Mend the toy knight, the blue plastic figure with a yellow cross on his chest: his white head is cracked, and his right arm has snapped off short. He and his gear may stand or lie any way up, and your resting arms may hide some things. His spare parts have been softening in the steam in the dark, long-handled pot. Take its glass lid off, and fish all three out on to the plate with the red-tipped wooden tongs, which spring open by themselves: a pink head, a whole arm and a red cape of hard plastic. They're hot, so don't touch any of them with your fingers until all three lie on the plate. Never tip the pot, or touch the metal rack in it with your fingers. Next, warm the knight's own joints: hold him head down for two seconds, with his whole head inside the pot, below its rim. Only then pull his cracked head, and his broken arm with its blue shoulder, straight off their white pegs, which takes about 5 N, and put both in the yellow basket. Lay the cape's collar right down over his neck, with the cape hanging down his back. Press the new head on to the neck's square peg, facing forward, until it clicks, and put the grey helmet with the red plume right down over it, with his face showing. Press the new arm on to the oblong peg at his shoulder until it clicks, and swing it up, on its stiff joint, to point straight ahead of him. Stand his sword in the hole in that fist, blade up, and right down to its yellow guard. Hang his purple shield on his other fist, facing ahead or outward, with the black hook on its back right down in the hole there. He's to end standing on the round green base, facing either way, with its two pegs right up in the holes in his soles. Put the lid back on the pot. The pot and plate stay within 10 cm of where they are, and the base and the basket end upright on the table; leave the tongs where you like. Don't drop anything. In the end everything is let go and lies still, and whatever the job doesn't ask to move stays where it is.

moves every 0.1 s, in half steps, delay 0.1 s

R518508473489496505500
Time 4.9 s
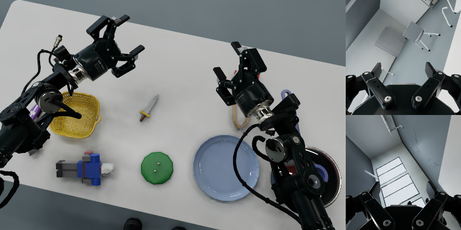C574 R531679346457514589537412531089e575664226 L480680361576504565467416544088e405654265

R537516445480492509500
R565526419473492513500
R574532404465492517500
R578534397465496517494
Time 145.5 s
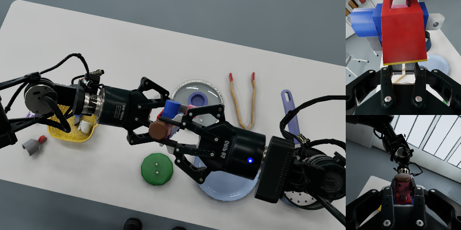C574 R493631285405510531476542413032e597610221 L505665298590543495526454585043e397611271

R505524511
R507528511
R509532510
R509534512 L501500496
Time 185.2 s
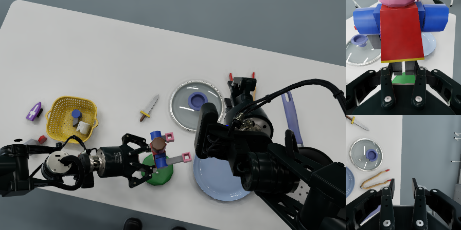C574 R531660313496571571487570430037e569579228 L492721285584552513485500599043e396638268

L490574478507510502490
L501536487
L502514491
L502502493
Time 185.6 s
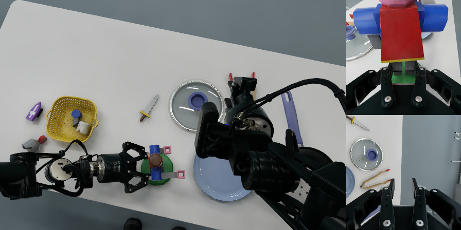C574 R531660313496571571487570429037e569579228 L490733282584553510492493599043e399646266

L501502496
L500502494
L500502494
L501502496
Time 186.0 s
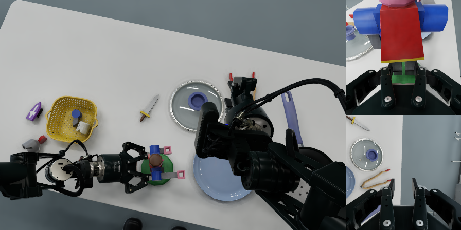C574 R531660313496571571487570429037e569579228 L490733282584553510492494599043e399646266

hold
hold
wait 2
L500500500499502498490
L500500500499504496490
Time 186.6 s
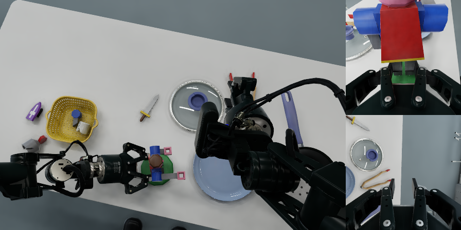C574 R531660313496571571487570429037e569579228 L490733281585552509493494600043e399647266

L501502502498504494490
L501502502500504494490
L501508502
L500512500
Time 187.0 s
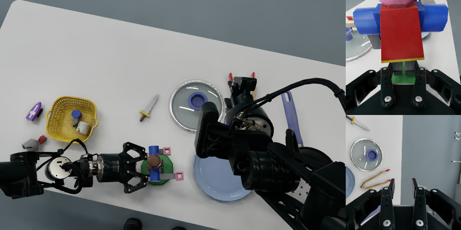C574 R531660313496571571487570429037e569579228 L490734281586550507495494600043e400648266

L502512499
L502512499
L502514499
L502514499
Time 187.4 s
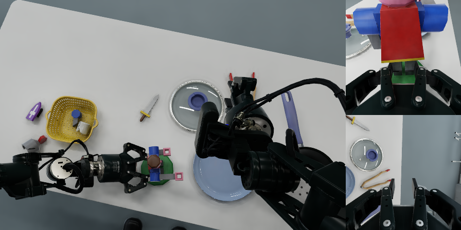C574 R531660313496571571487570429037e569579228 L490736281587550507495494600043e401650265

L502508499
hold
hold
hold
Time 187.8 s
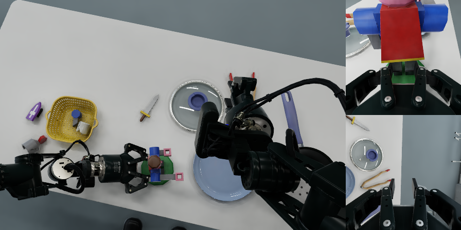C574 R531660313496571571487570429037e569579228 L490738281587549507495494600043e402652265

hold
L498502501500500500514
L498502501500500500511
L498502501498500501510
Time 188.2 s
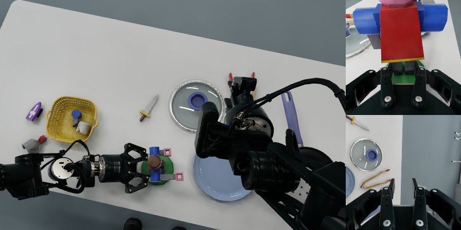C574 R531660313496571571487570429037e569579228 L490738281587549507495494600047e402652265

hold
hold
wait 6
L475486498
L449472495
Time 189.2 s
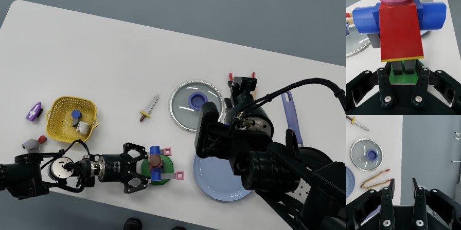C574 R531660313496571571487570429037e569579228 L490737281587549506495495600053e401651264

L432452470509502487500
L430436446518504473500
L414452442541508475500
L403468453566512483500
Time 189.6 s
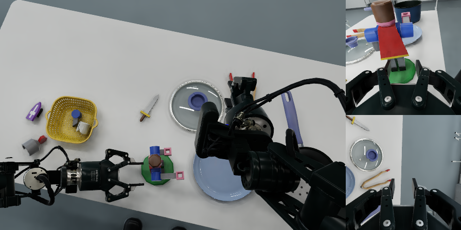C574 R531660313496571571487570429037e569579228 L478727275593537508498483599053e389647260

L383494487563496504500e426494424
L361512522557478518500e427486418
L353524539535462530505
L362526541519454534505
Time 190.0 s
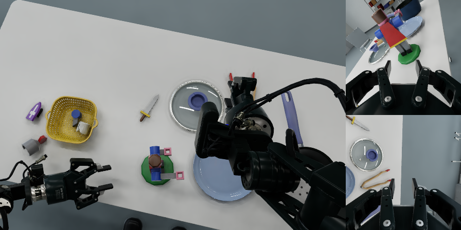C574 R531660313496571571487570429037e569579228 L455726275590535528496444583054e377645247

L365520538509452535500
L364518534503450536500e460462442
L364514532499446542500e464460443
L362516524493442543500
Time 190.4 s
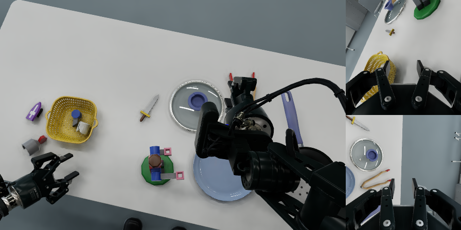C574 R531660313496571571487570429037e569579228 L428731285562552559484435575058e369638238

L369508520489444544500
L374502523485444545500
L402496522486456535500
L433492520490468525500e496500486
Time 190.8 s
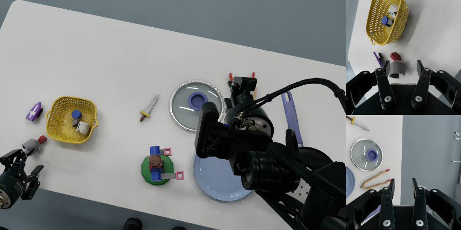C574 R531660313496571571487570429037e569579228 L400733289514571569475436572058e366632234

L468494511497484513500e496506485
L495500495
L502502493
L503500497
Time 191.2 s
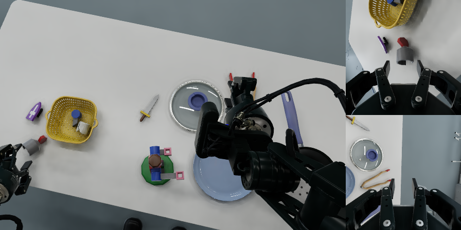C574 R531660313496571571487570429037e569579228 L394732291501574568473435571058e365632232

hold
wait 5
L499516513498502501500
L500534525
L501532527500502500500
